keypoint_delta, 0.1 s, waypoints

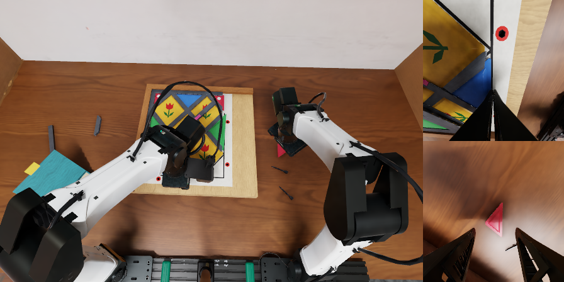R 261 688 329, 28 94 19, 56 0 -83, 64. L -80 660 201, 2 100 5, -4 5 -100, 0. Camera 751, 1 90 43, 100 -2 0

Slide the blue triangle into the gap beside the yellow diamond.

R501500500497501503501500495 L501500503500500503500500503
